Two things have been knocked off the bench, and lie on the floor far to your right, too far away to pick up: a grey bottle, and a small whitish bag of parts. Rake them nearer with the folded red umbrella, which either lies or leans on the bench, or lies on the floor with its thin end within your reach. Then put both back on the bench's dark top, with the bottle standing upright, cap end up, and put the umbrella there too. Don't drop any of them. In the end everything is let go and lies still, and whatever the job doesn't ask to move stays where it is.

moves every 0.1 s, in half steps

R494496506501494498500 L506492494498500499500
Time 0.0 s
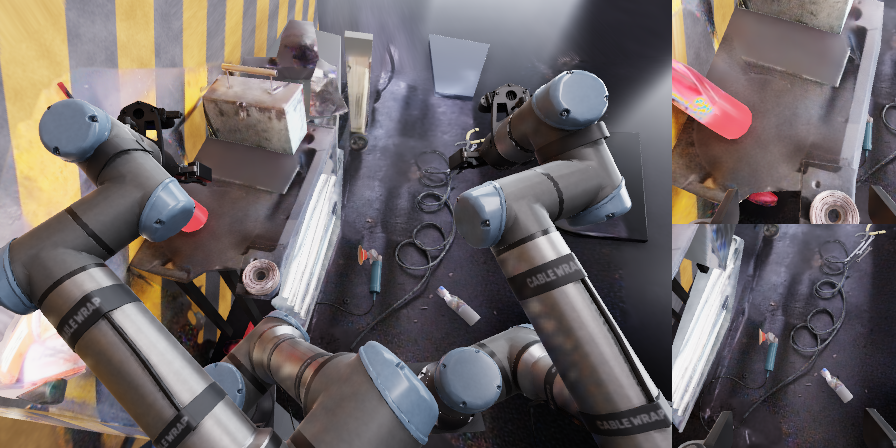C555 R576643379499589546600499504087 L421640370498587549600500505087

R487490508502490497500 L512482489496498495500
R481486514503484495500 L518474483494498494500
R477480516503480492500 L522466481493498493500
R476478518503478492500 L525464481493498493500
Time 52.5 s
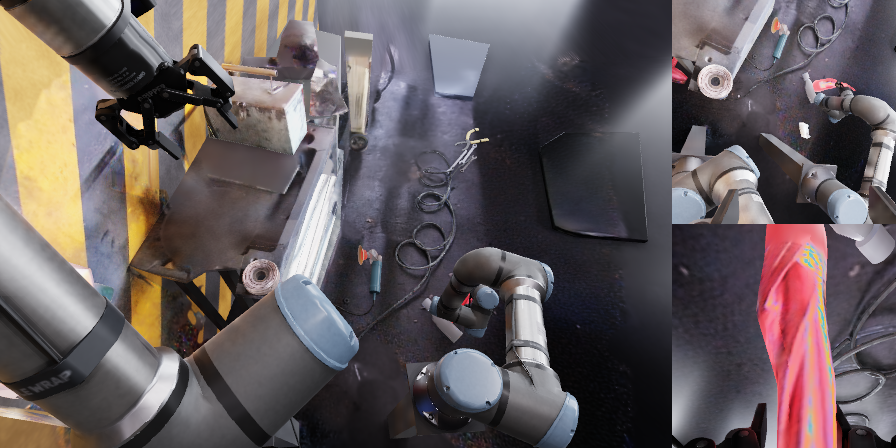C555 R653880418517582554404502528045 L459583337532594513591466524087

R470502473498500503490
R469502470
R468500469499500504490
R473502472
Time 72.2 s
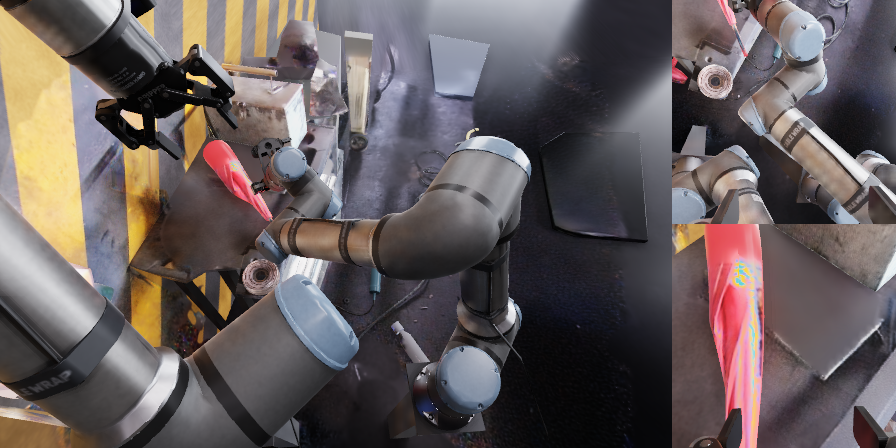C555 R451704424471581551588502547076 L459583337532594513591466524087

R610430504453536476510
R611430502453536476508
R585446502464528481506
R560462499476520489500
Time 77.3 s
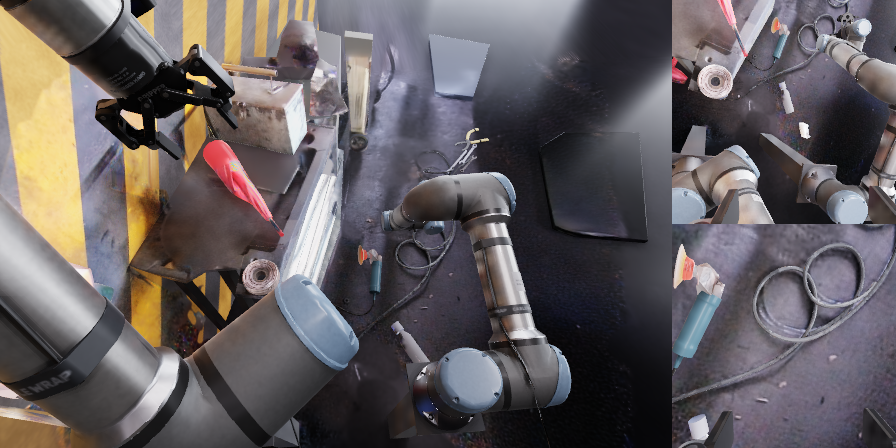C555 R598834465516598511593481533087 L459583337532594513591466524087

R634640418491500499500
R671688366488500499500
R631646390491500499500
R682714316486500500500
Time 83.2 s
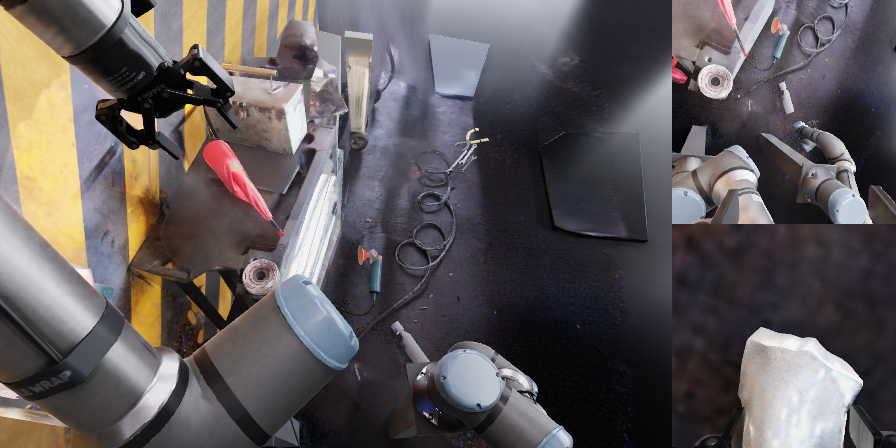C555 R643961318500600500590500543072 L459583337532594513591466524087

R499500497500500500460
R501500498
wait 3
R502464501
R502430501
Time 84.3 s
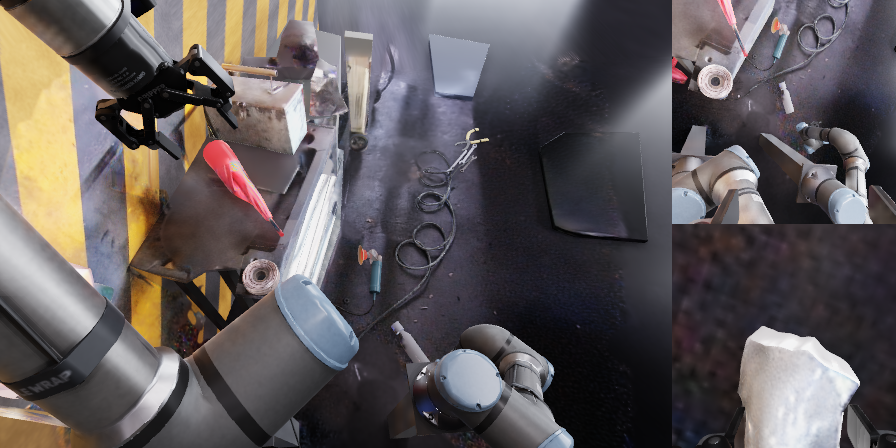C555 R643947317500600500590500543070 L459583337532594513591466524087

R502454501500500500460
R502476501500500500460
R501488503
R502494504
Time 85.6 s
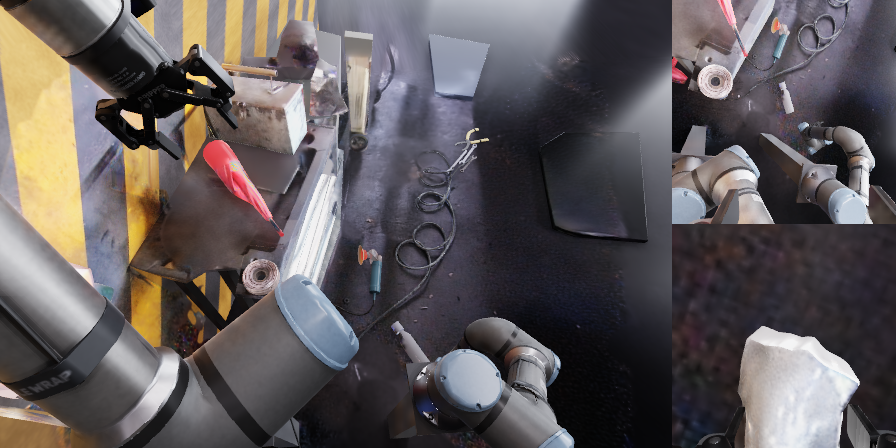C555 R644943318500600500590500543070 L459583337532594513591466524087

R498500496
hold
hold
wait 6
R496452507
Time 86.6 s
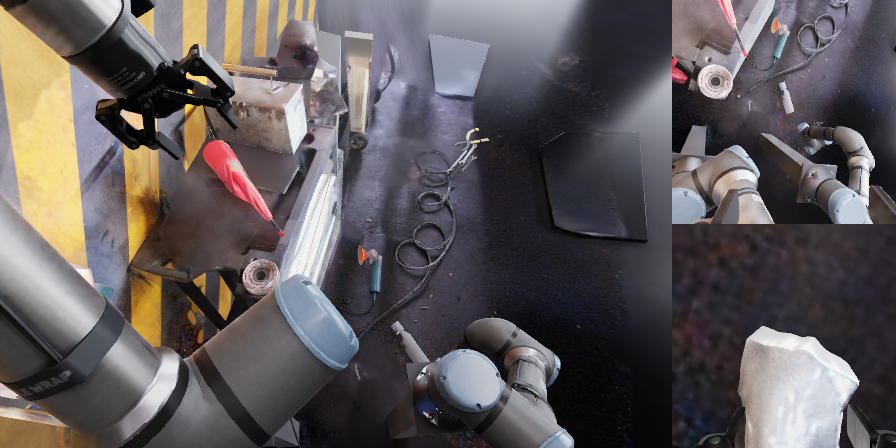C555 R643943317500600500590500543069 L459583337532594513591466524087

R489404512
R471364529
R456340545
R460370538
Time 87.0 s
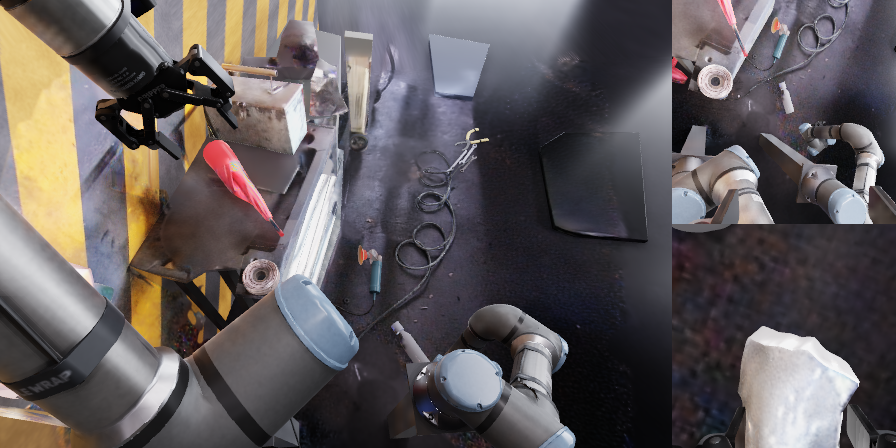C555 R641930320500600500590500543069 L459583337532594513591466524087

R447370551
R437370559
R423360569
R436390556
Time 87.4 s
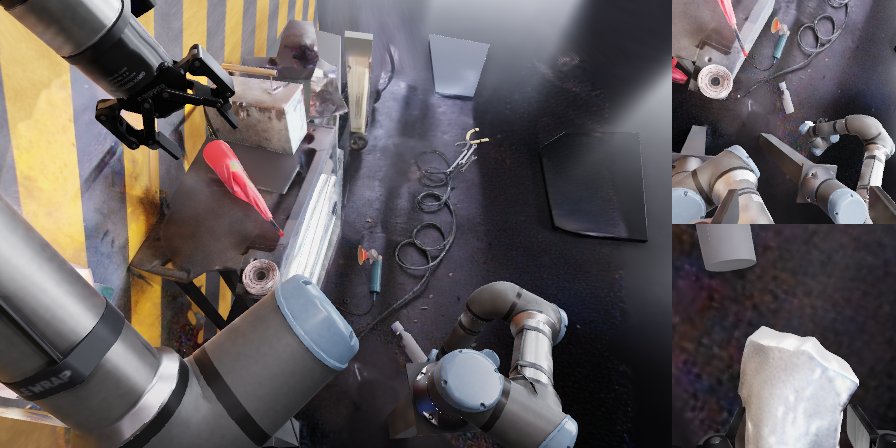C555 R633914327500600500590500543069 L459583337532594513591466524087

R430384562
R425378563
R416364572
R432390556
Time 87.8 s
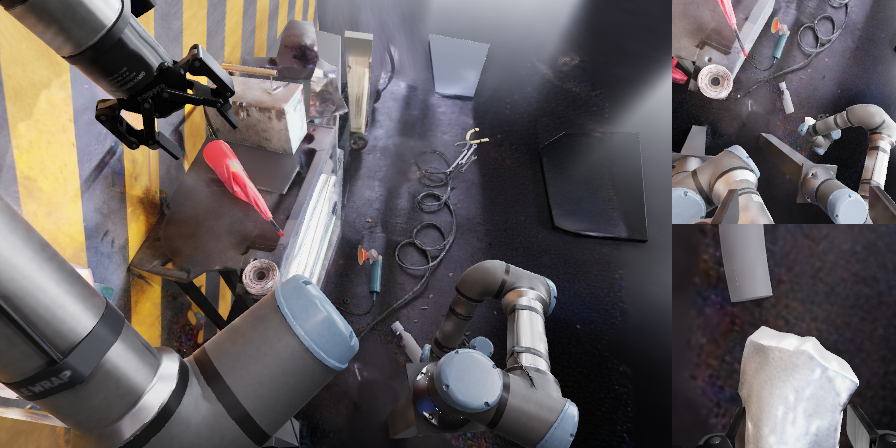C555 R625900334500600500590500543069 L459583337532594513591466524087

R427384559
R421380561
R412366567
R404354573
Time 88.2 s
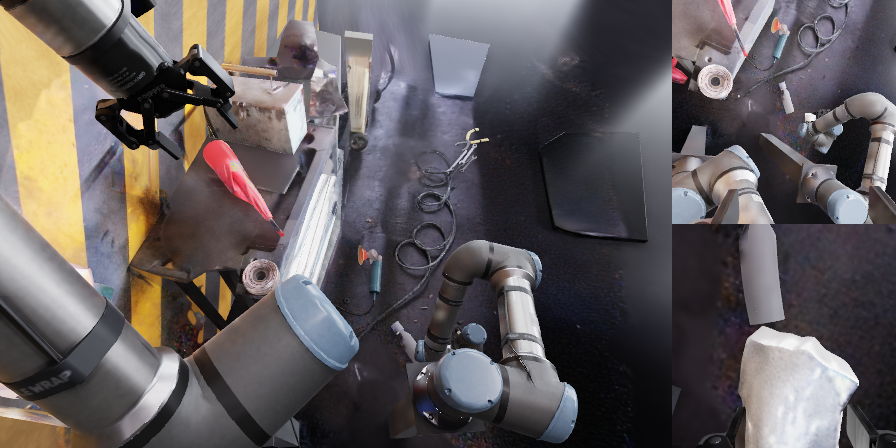C555 R616885342500600500590500543069 L459583337532594513591466524087

R425386556
R422382556
R418378558
R407366563
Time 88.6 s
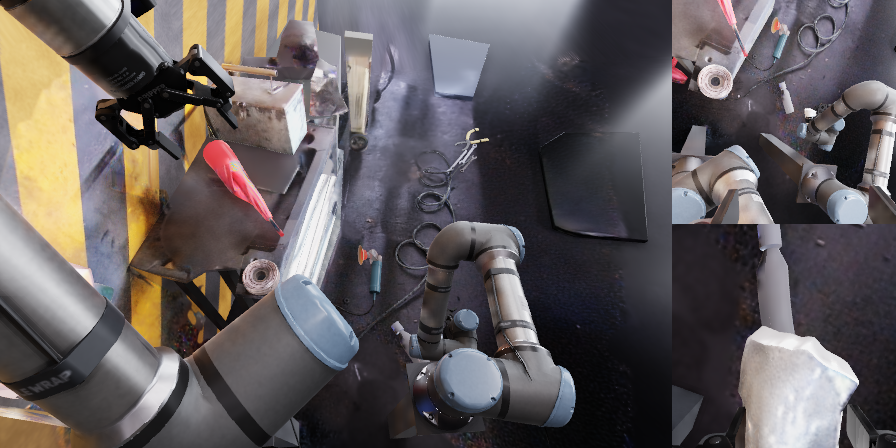C555 R606870349500600500590500543069 L459583337532594513591466524087

R425392551
R420386552
R417380553
R406368558
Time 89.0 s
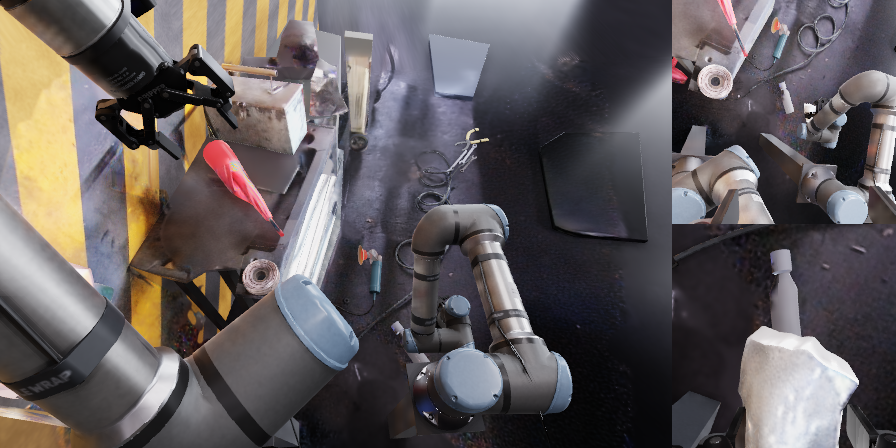C555 R596856356500600500590500543069 L459583337532594513591466524087

R396356563
R417388548
R415384549
R412380549
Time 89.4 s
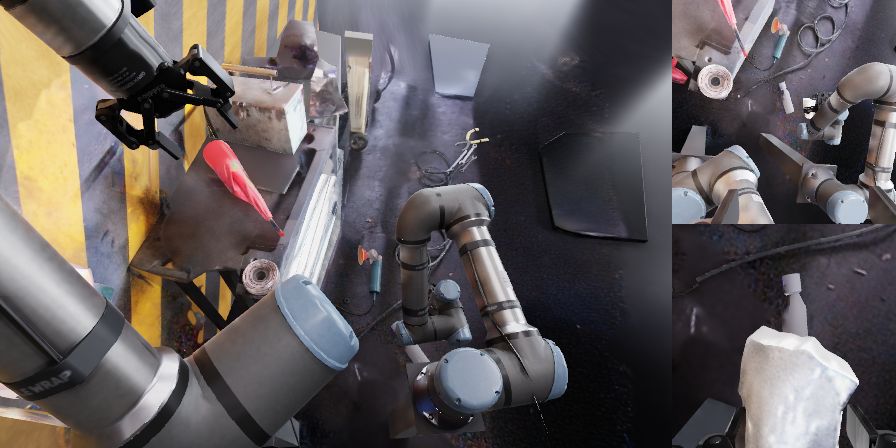C555 R586843362500600500590500543069 L459583337532594513591466524087

R402368553
R394356559
R415388544
R412384545
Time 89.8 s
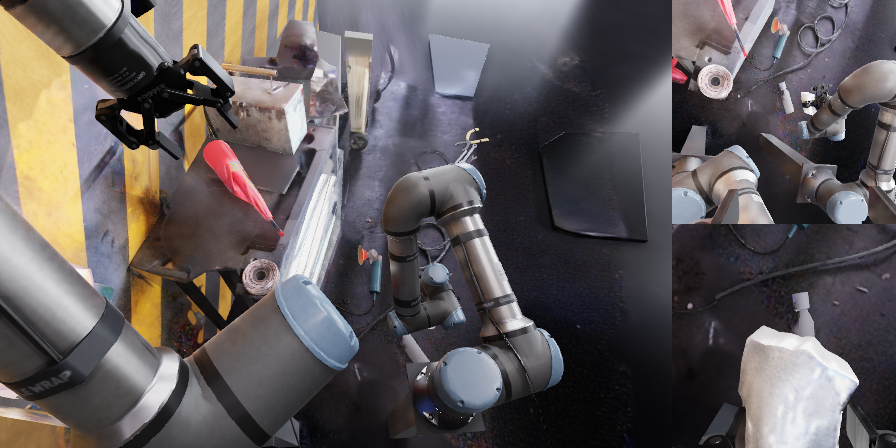C555 R574825369500600500590500543069 L459583337532594513591466524087

R410382546
R400368549
R391358552
R413388541
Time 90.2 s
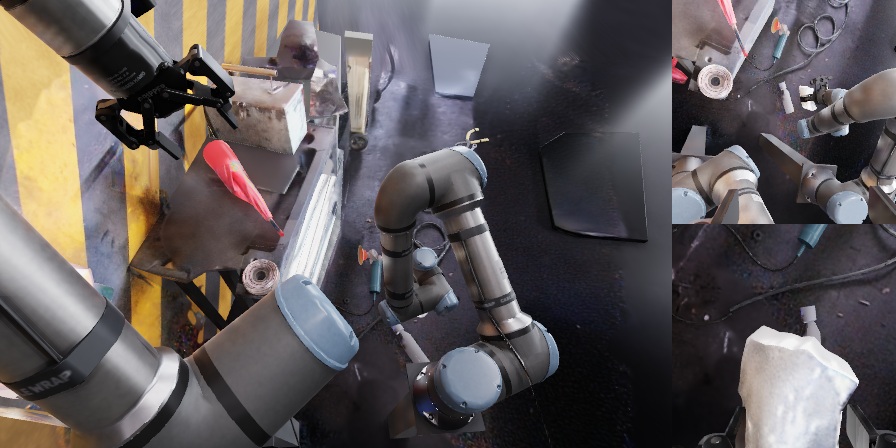C555 R563811375500600500590500543069 L459583337532594513591466524087

R410384541
R407382542
R397370547498502499490
R387358550
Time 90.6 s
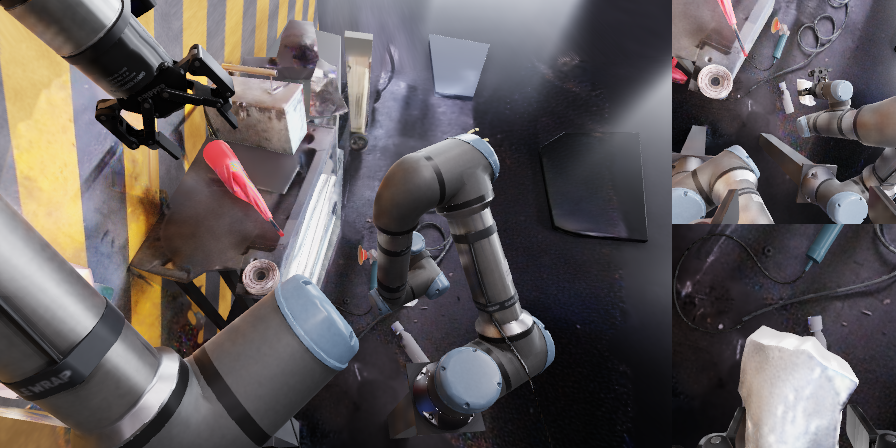C555 R552796380500600500590500543069 L459583337532594513591466524087

R411388539
R407384542
R405380542
R392370546
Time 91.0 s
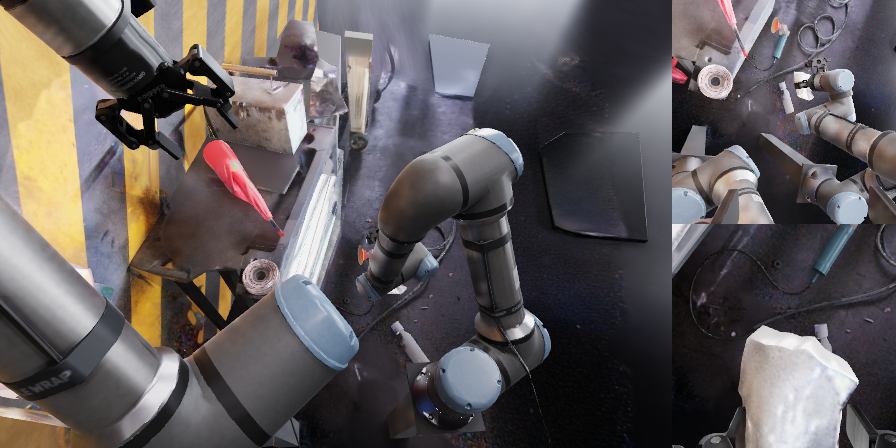C555 R542784385500600500591500542069 L459583337532594513591466524087

R414394536
R408388537
R402382538
R392370543
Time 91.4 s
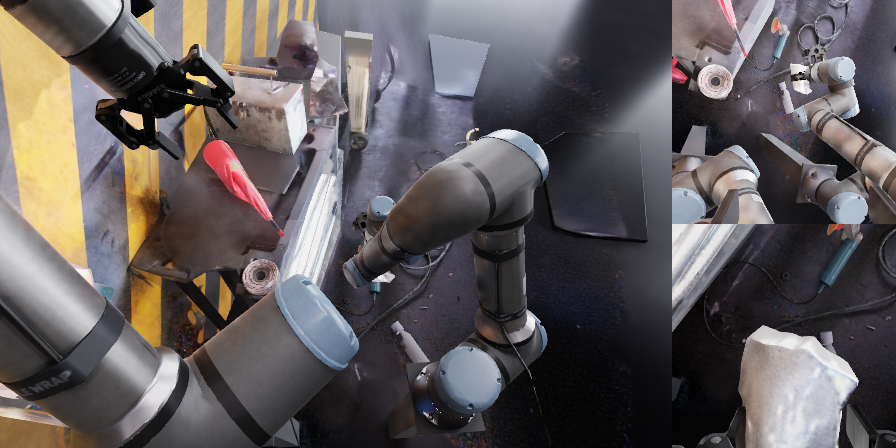C555 R530770390500600500591500542069 L459583337532594513591466524087

R412394535
R406388536
R401382537
R390370542
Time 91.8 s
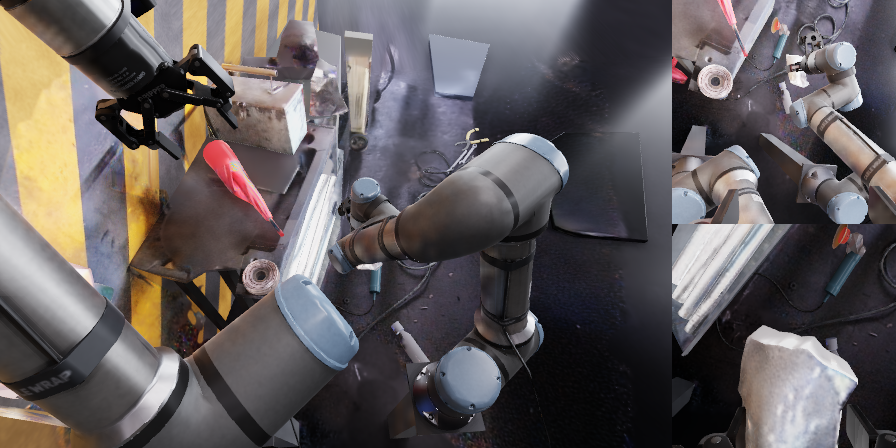C555 R519757395500600500591500542069 L459583337532594513591466524087

R411396532
R406388533
R400384534
R388372538
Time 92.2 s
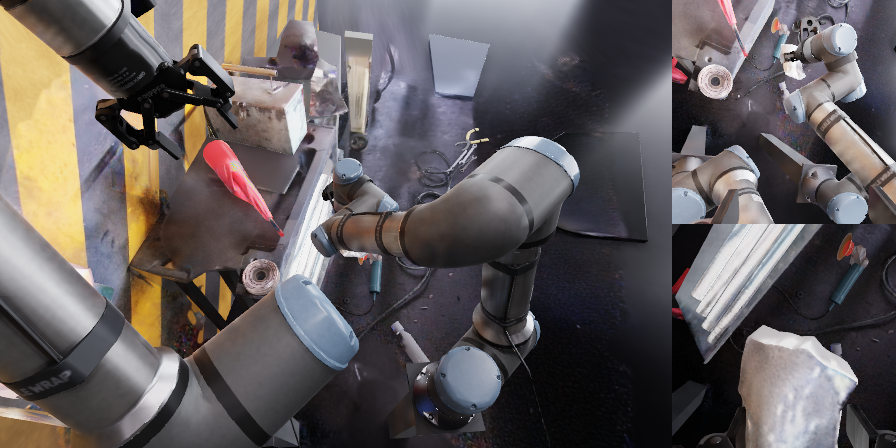C555 R507743399500600500591500542069 L459583337532594513591466524087

R410396531
R404388532
R399384533
R386370537
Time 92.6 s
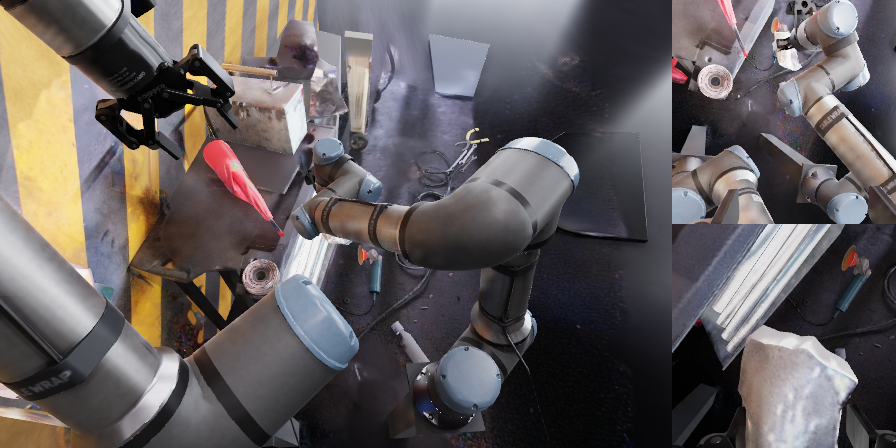C555 R494728404500600500591500542069 L459583337532594513591466524087

R409396528
R402390528
R398388531
R386376535
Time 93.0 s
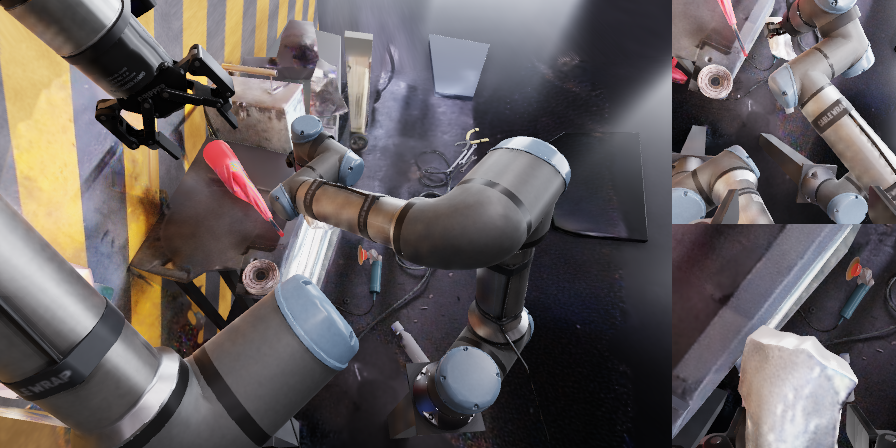C555 R482714408500600500591500542069 L459583337532594513591466524087

R375364537
R402394528
R399392526
R396388527
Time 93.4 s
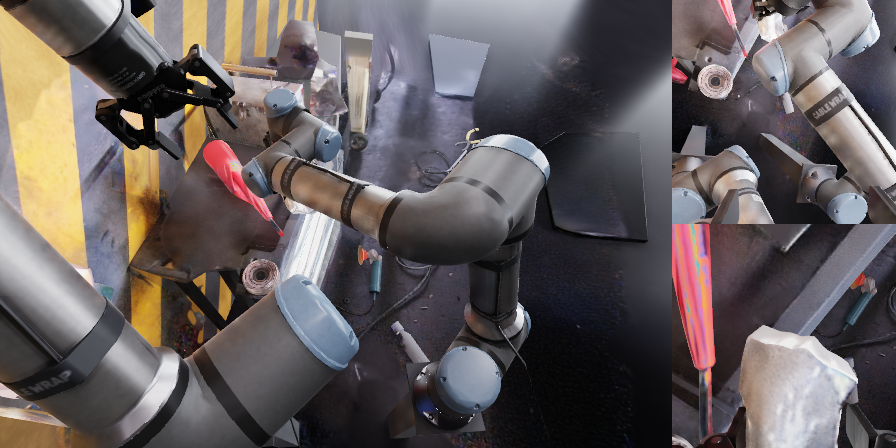C555 R470701412500600500591500542068 L459583337532594513591466524087

R384376531
R372366533
R400396525
R397394525
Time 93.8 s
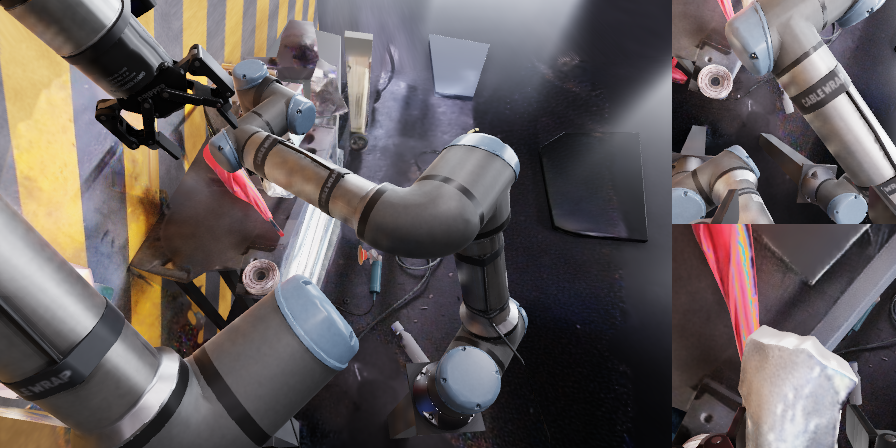C555 R455685416500600500591500542068 L459583337532594513591466524087

R394390526
R383378528
R372368530
R401396523
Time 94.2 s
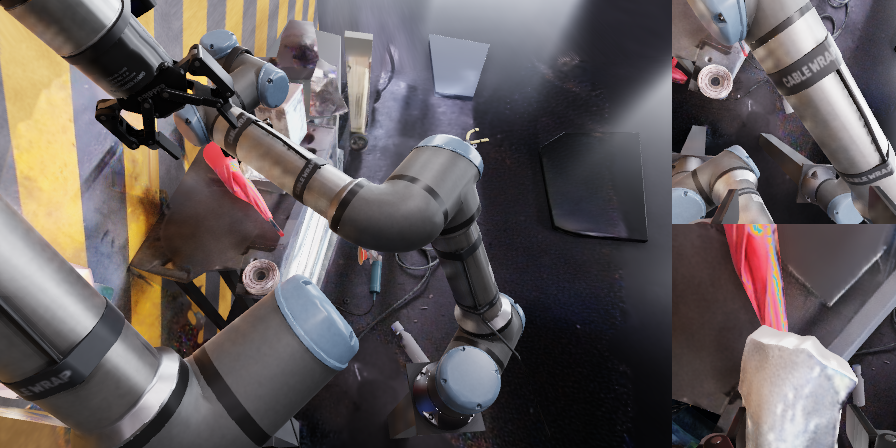C555 R443673419500600500591500542068 L459583337532594513591466524087

R431430514
R462462506
R480484501
R491494499
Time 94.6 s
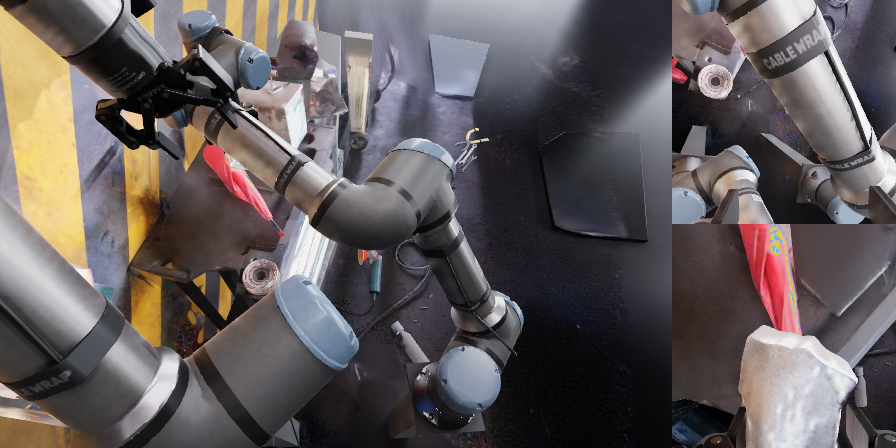C555 R435664421500600500591500542068 L459583337532594513591466524087

R494498498
hold
hold
hold
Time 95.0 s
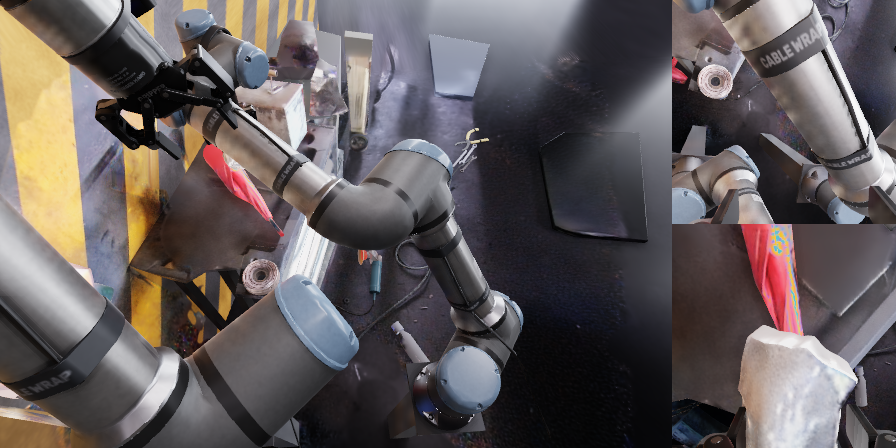C555 R435664421500600500591500542068 L459583337532594513591466524087

hold
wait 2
R479530506
R427602516
R359706521
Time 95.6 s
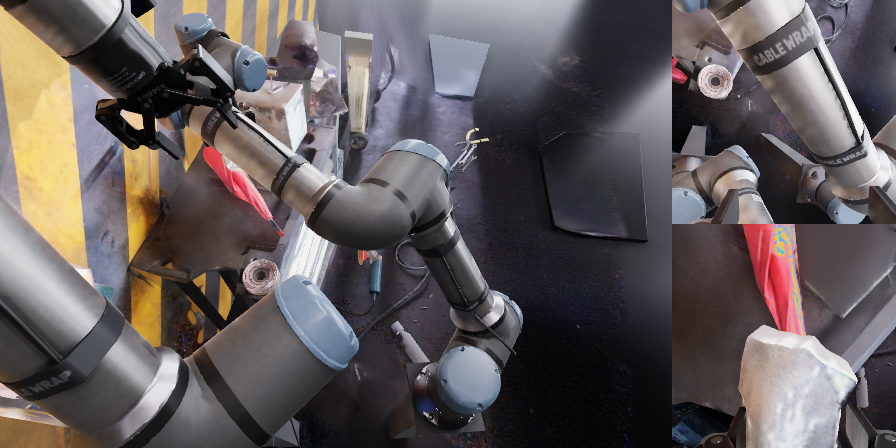C555 R433666421500600500591500542068 L459583337532594513591466524087

R368694518
R328776513
R370716507
R349774496
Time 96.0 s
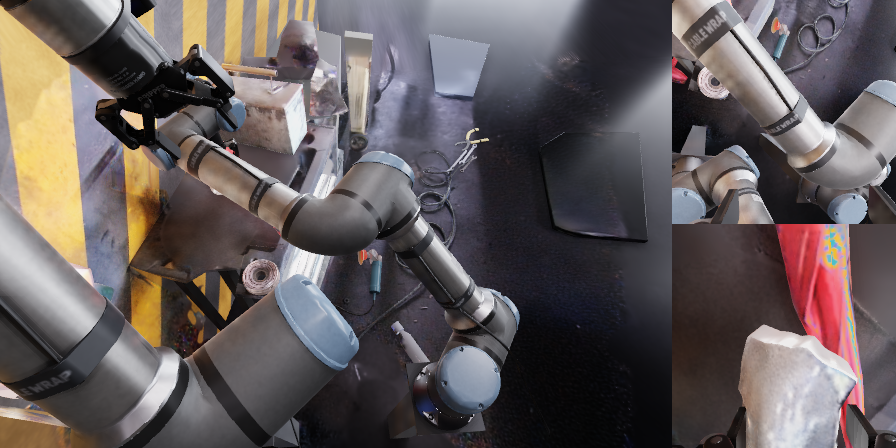C555 R414696424500600500591500542068 L459583337532594513591466524087

R389712493
R384740483
R404712482
R429660484
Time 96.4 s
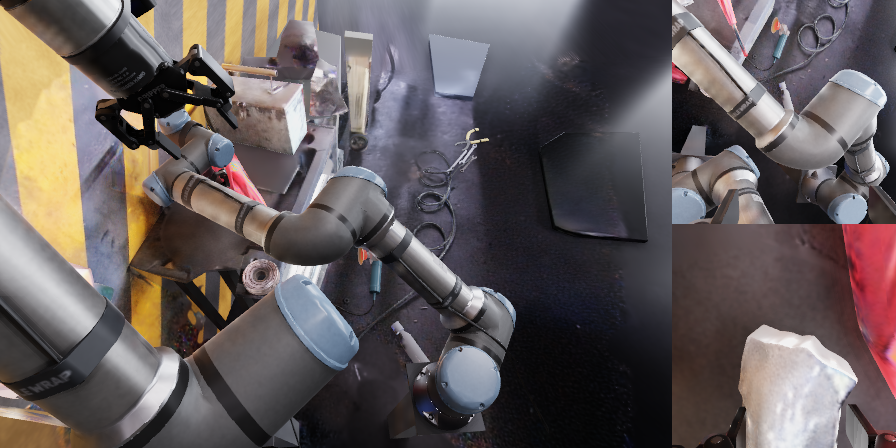C555 R400724422500600500591500542068 L459583337532594513591466524087

R455606489
R476558493
R488528497
R494512498
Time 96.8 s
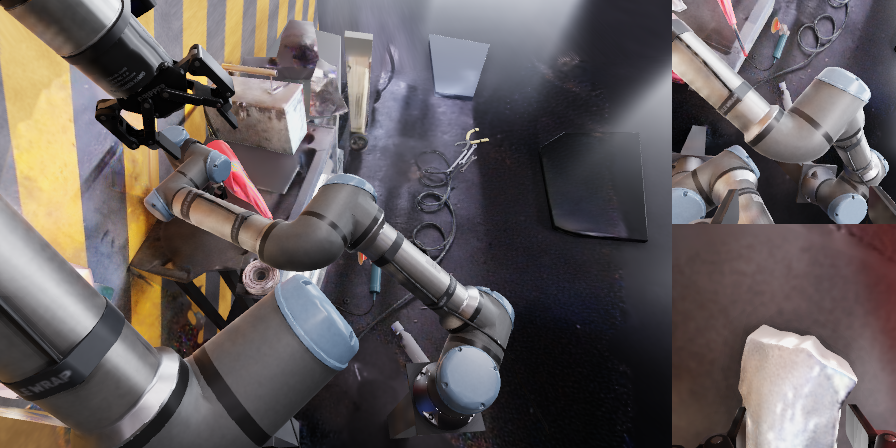C555 R396734421500600500591500542068 L459583337532594513591466524087

R497504501
hold
R502496501
R502494501
R502494501
R502494501
R502496501
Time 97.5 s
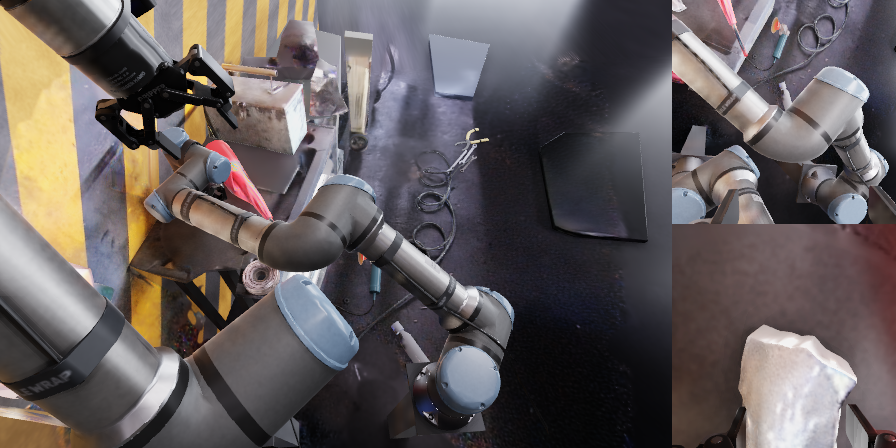C555 R395735421500600500591500542068 L459583337532594513591466524087

R502496501
hold
hold
hold
hold
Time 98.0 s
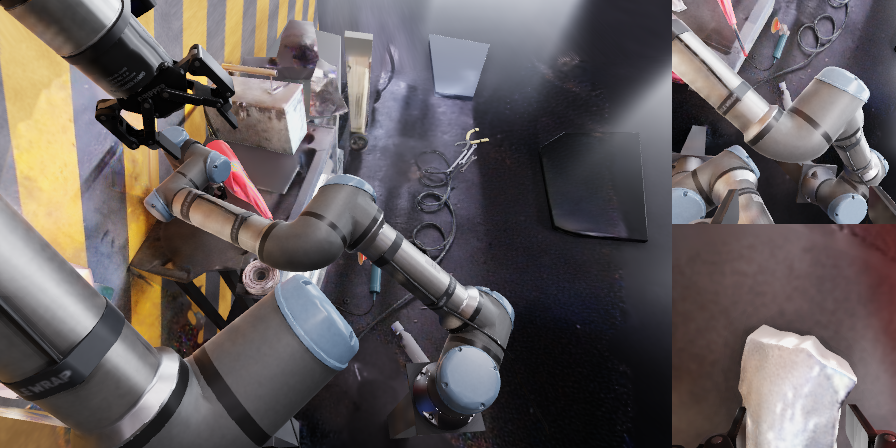C555 R396734421500600500591500542068 L459583337532594513591466524087

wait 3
R498504499
R500506500
R500508500
R500510500
R501512498
R501512498
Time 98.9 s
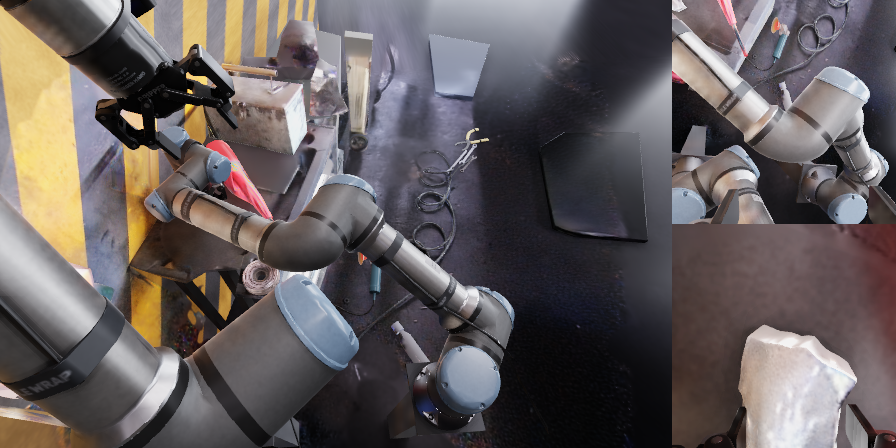C555 R396734421500600500591500542068 L459583337532594513591466524087

R501512498
R501512498
R500512500
R500512500
